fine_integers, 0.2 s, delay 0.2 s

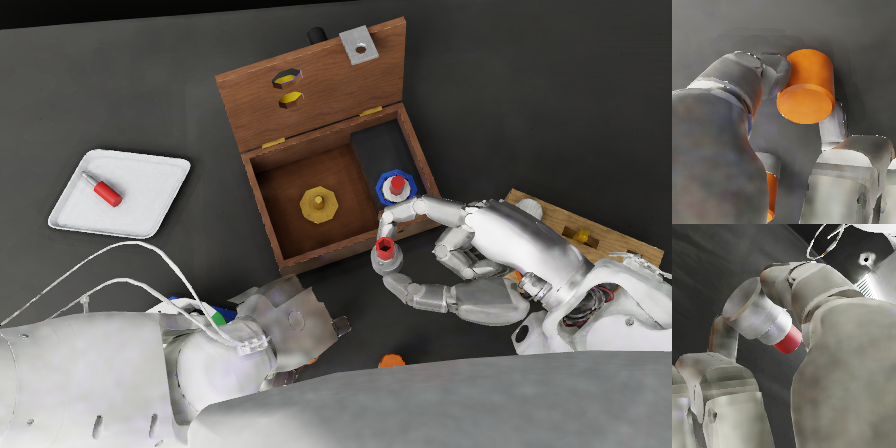R 347 -26 228, -1 95 -31, -100 0 5, 26, tips -46 -81 195, -45 -113 195, -22 -77 97, -3 -81 92, 17 -86 82. L 300 61 19, -1 4 -100, 71 -70 -4, 26, tips -43 84 194, -41 118 194, -17 81 98, 1 83 91, 21 85 83. Camera 196 38 899, 27 -3 -96, -10 -99 0
34667,-2577,22824,-14174,14760,10879,2556,-4623,-8090,19499,-4480,-11304,19505,-2198,-7702,9656,-272,-8077,9150,1705,-8616,8246,30016,6112,1868,-28624,-11926,-97,2567,-4261,8433,19379,-4141,11800,19425,-1747,8057,9821,96,8259,9126,2129,8493,8337

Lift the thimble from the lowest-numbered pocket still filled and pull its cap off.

34665,-2579,22831,-14173,14758,10867,0,-4623,-8089,19499,-4471,-11283,19498,-2198,-7702,9656,-275,-8083,9144,1705,-8617,8246,29878,6149,1709,-28538,-11909,-142,3810,-4474,8032,19543,-4291,12193,19545,-1751,8064,9813,95,8259,9126,2129,8493,8336
